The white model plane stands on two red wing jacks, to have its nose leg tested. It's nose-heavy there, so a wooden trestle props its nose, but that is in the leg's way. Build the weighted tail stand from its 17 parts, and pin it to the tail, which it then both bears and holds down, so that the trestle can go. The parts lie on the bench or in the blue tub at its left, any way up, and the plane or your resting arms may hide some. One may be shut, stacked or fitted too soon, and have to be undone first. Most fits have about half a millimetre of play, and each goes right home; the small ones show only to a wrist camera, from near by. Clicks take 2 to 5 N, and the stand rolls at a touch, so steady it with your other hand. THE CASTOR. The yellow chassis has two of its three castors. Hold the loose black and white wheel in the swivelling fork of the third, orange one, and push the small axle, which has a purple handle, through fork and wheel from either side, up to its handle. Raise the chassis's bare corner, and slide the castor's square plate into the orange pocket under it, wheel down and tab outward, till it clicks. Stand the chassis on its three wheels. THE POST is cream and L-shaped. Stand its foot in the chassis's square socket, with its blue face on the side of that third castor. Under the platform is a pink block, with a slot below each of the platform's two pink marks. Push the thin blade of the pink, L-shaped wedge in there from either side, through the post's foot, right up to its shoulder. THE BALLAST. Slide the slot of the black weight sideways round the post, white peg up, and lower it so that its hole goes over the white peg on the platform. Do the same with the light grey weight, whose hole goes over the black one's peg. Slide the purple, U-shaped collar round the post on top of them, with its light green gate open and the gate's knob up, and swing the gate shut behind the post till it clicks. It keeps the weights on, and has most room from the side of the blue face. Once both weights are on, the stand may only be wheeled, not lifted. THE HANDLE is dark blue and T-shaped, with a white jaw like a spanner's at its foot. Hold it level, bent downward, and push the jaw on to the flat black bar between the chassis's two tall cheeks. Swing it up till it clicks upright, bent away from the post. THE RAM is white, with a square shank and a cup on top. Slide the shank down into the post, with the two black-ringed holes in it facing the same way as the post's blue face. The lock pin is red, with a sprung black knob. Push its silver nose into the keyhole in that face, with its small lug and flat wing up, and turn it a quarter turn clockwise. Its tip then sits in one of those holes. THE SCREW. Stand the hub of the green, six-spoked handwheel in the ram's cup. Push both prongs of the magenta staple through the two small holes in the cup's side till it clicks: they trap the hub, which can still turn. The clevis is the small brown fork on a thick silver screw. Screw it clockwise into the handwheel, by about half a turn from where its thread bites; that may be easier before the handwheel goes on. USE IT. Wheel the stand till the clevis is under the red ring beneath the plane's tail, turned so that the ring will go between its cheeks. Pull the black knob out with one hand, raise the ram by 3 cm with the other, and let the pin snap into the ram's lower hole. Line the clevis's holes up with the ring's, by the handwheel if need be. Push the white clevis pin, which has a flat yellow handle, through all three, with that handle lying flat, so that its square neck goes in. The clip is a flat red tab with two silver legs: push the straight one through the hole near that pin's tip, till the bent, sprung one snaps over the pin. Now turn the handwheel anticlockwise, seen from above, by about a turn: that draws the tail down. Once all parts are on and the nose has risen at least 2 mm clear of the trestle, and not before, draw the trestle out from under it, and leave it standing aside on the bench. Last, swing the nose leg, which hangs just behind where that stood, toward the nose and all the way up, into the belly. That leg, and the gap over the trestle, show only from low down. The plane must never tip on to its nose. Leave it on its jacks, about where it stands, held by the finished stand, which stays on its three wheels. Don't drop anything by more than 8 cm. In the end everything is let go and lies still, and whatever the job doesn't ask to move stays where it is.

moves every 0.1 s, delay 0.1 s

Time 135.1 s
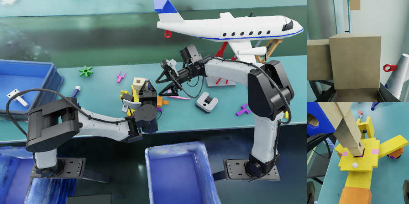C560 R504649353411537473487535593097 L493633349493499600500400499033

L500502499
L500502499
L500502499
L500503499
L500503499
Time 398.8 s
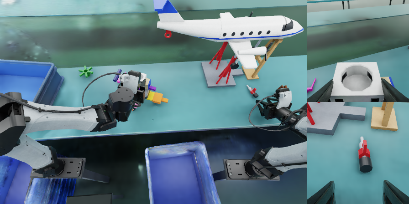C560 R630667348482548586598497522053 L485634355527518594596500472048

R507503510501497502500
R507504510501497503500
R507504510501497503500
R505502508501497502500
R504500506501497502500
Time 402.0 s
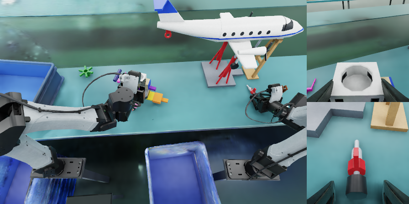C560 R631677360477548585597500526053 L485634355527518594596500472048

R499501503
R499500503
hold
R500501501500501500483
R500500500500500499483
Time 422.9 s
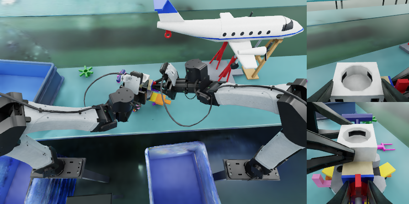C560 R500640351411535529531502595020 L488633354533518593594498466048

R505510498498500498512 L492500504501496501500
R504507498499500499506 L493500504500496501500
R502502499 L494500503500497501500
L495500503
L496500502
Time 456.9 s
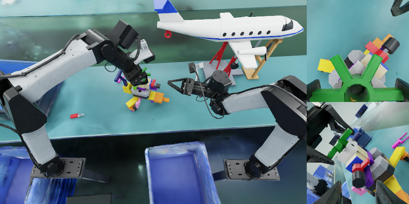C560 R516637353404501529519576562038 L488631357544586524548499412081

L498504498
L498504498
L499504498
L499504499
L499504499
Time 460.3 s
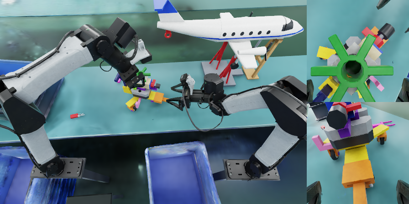C560 R518656349407528525530518593083 L484627354540589522550499413097

R492517495514497490500 L475468510518492488500
R486516498509498493500 L466483506518489490500
R488513500504499496500 L457499501516485491500
R492511501502499497500 L452509499514483490500
R494505503 L461509497508487494500
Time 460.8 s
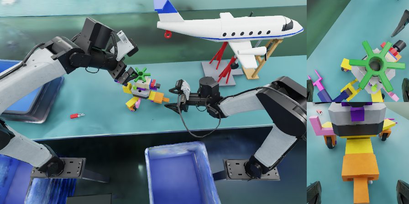C560 R516661348409534526528503596083 L476619357552571547559510420097

R494502503 L466517496505488495500
R494502502 L470522497505489494500
R494502502 L465531494504488495500
R495503500 L465532493503488495460
R497503500 L467532492502489496460
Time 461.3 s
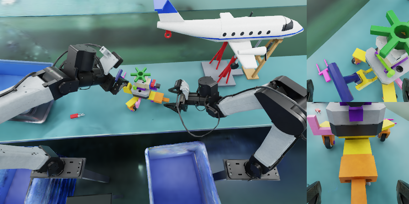C560 R515661348410534526528501596083 L465629356550562561571511430087

R498501500 L468533491502490496472
L475524494501492497490
L477526496499492498495
L478528499499491497500
L474536498498490497500
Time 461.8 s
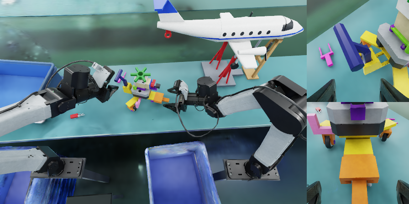C560 R514662348410534526528500596083 L456642353546559566578509438048

L479527497498492498500
L479528500497491498500
L479530505497489497500
L474541506494487498500
L478537502493489500500
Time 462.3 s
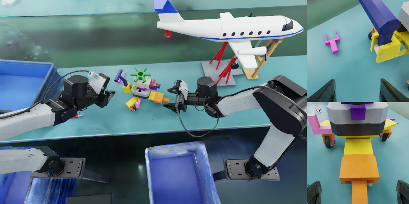C560 R514662348410534526528500596083 L450654354542557570585504447048

L483527514496486499500
L488517527500483498500
L487517532500481499500
L492507532501484499500
L498495532504487498500
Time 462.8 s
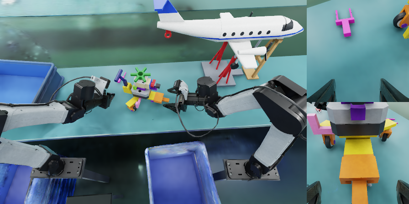C560 R514662348410534526528500596083 L446666360530562573592501461048

L501491529505490498500
L501493523504492498500
L501494519503493499500
L501493517503494499500
L501492516503495499500
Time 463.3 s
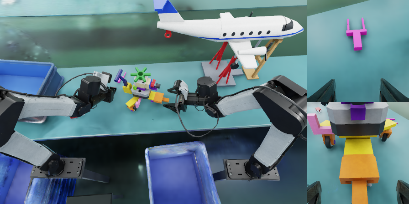C560 R514662348410534526528500596083 L446667368523560577596501471048

L502493515503496499500
L503493515504496499500
L503494514503496499500
L502494510503497499500
L502493508502498499500
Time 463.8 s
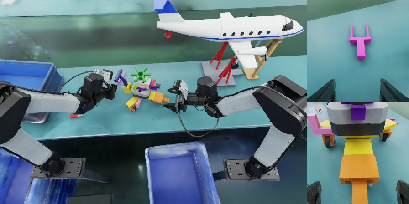C560 R514662348410534526528500596083 L447667372520558579597501475048

L502493506
L502493506
L501494505
L501495505
L501496503
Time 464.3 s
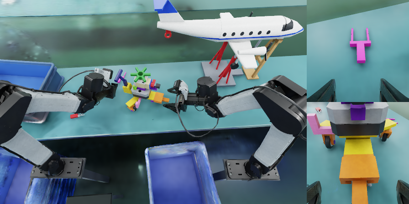C560 R514662348410534526528500596083 L447666373520557580597500476048

L500499502
hold
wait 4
R494503502
R488506505
R484507506
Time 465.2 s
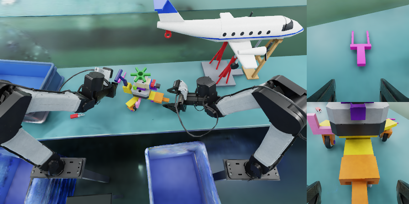C560 R513663349409534525527500596083 L447665373519557580597500476048

R485505505
R488503505
R490501505
R492502505
R492502504
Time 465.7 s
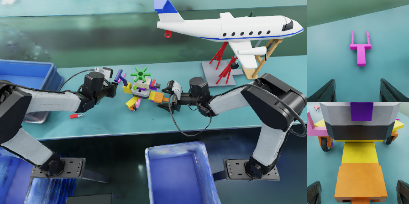C560 R507665350409534525526499596083 L447665373519557580597500476048

R493502503
R494501503
R495501503
R496500503
R497500502
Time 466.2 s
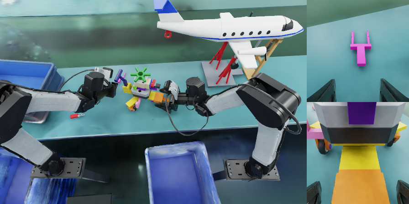C560 R504666351410534525526499596083 L447665373519557580597500476048

R499499501
hold
hold
hold
R500500501499500500477
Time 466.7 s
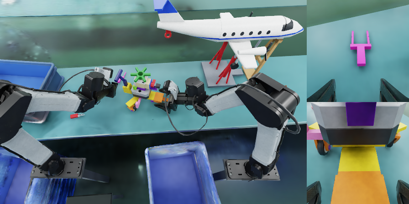C560 R504666351410534525527499596083 L447665373519557580597500476048

R500500500499500500476
R500500500499500500489
hold
hold
hold
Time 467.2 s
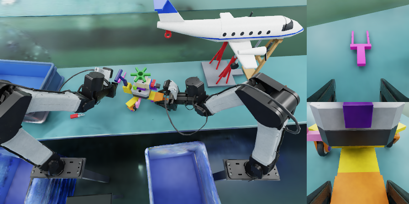C560 R504666351410534526527500596060 L447665373519557580597500476048

R500500500500499500478
R500500500500499500478
R500500500500499500489
R500500500500499500489
R500500500500499500489
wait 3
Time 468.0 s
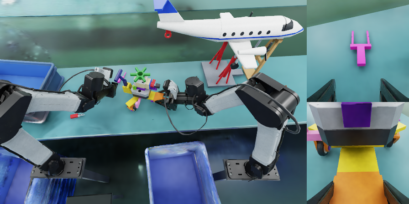C560 R504666351410534525527500596050 L447665373519557580597500476048

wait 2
R501500498500508500490
R502499497501517500490
R504501495500525500490
R507502493499530499490
R509501491498533499490
R511501491499534499490
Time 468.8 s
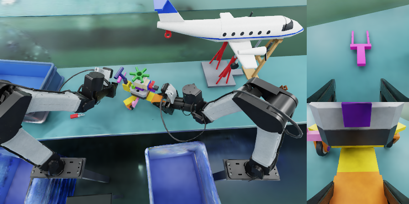C560 R501666348415534541544500590050 L447665373519557580597500476048

R513501493499534499490
R515500496499535499490
R517501497500535499490
R519501498500536499490
R519502501499536499490 L501502504502500499500
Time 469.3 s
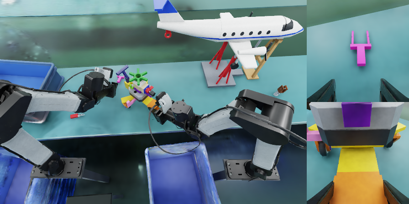C560 R498666341431534564568500573050 L447665373519557580597500476048

R519502504499537499490 L502505509503499499500
R520503505500537499490 L504508512503500499500
R520504504501537500490 L505509512503500499500
R517505504502533501490 L505506512504500499500
R514504503503527502490 L504504510503500500500
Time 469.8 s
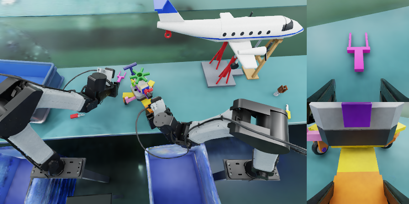C560 R495665338457537582588500547050 L449669377520554582597499476048

R511503501503521501490 L502503508
R508502499502516501490 L502501507503500500500
R507502498502511501490 L501501507504500500500
R507502498502507501490 L501503507503500500500
R507502498502505500490 L501505507
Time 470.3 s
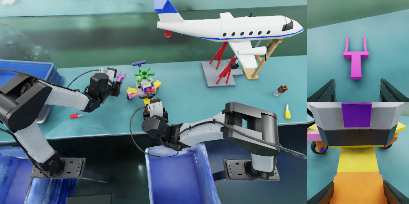C560 R496665339473535590596500529050 L451671379521552583597499476048

R506501499501504500490 L501504507
R506501499501504500490 L500501506
R505501499501503500490 L499499504
R504501499 L498497503
R503501499 L498497502
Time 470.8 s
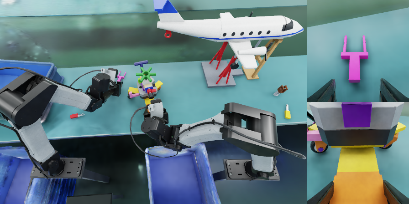C560 R497666339476535591597500526050 L452673381521552583597499476048

R503501499 L498497502
R503501499 L498497503
R502500499 L498498502
R502501499 L498499501
R502500499
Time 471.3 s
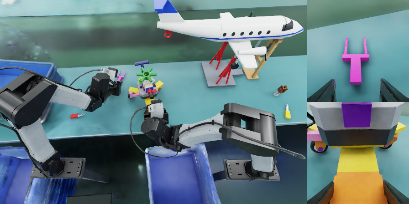C560 R497666339476534591597500525050 L452672381521551583597499476048

R502500499
R502501499
hold
hold
hold
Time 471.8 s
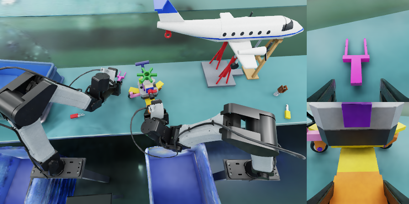C560 R498666338477534591597500525050 L452672381521551584597499476048

hold
hold
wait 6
R500500500500500500514 L500502501497500501500
R500500501500500500510 L500502503494500502500
R500499501500500500528 L502503507495500501500
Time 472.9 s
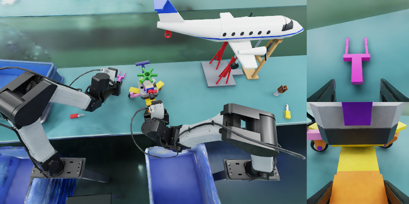C560 R498666338477535591597499525057 L451673381520553582597500476048

R499497502501501501520 L505499512
R499496502501501501510 L507503513
R500496502 L506509511
R504493489 L508508511
R508489475500502500500 L508505512
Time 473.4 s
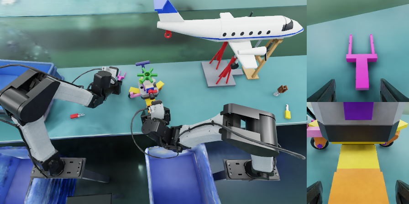C560 R498667338476535591597499526081 L450676384518556581598501478048

R511485466 L508503510
R508475465502502505500 L508502508
R504468482498500505500 L508500506500503499500
R501466497494498503500 L507499504500503499500
R496457506492494506500 L506499503500503499476
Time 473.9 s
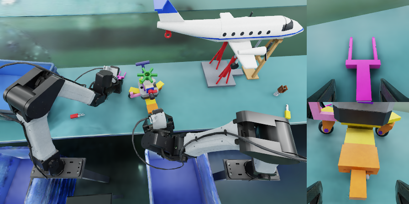C560 R501664326477540589595490529081 L451677387517555582598501479048

R488448510492491510500 L506500502500502499476
R485442511492489511500 L506500502500502499489
R485452508494490509500 L507500502
R485454506495488509500 L506499501500502499482
R487453506496485509500 L505499500500502499482
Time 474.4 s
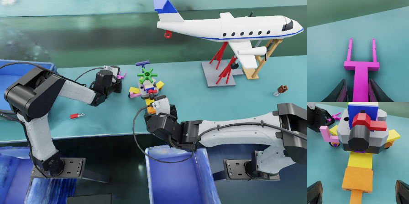C560 R501649329466547581592500538081 L451677388518555582598501478019

R489450507496485510500 L503500500499502499493
R485444509498483513500 L503500500500501499494
R482445511500482515500 L501500500500500500494
R482452510501483514500
R481452511503482514489
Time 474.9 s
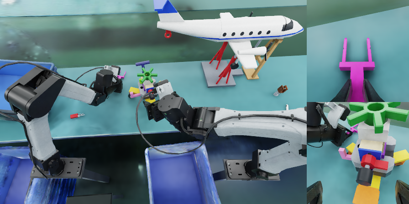C560 R498635333448546572584512553081 L452677388520555581597500476013

R480448513505481516489
R483450512505483515495
R484450515507482515500
R483449518509480516500
R486457514508484513500
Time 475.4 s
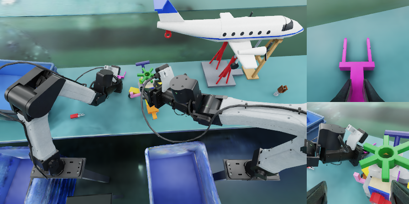C560 R494623341430532563571522567070 L452677388520555581597500476013

R493472517508480510500
R499485523508476509500
R513499523508475507500
R521513511506474503500
R522521498505474501500
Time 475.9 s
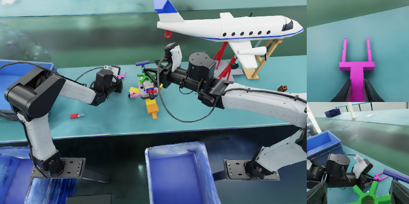C560 R498613354415512551553523582070 L452677388520555581597500476013

R522529494505475501500
R522535492506476501500
R519538492504478500500
R516540494504478499500
R514538496506477500500
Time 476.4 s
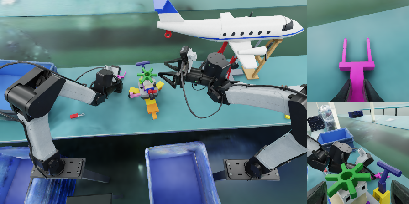C560 R509621357405504531531516594070 L452677388520555581597500476013

R510536497506475500500
R505534496505473499500
R499521495506471500500
R496504497510471503500
R495497500511472504500
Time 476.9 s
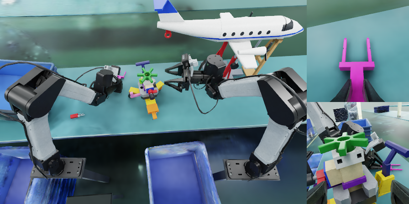C560 R512635359400503504505511599070 L452677388520555581597500476013

R494499503509474503500
R491500499506480502500
R490501495503485501500
R489501493502489500500
R492501496501493500500
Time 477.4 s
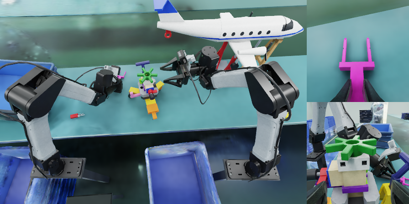C560 R509634361402500481481502598070 L452677388520555581597500476013

R490500495502495501500
R489501496501496501500
R487501497501497500500
R487501498
R486500498
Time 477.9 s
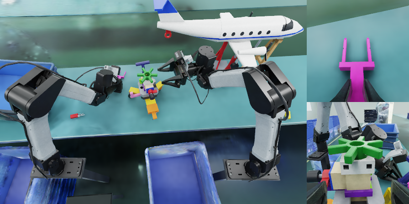C560 R506635359403501477477501597070 L452677388520555581597500476013

R489499500
R492500501
R494500504
R495501504
R495501504
R495501504
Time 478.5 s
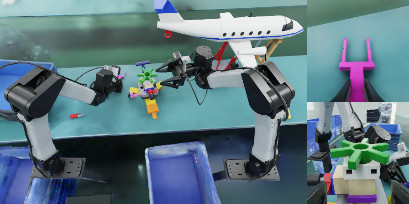C560 R505634358403501475475500597070 L452677388520555581597500476013

R495501503
R497501501
hold
hold
hold
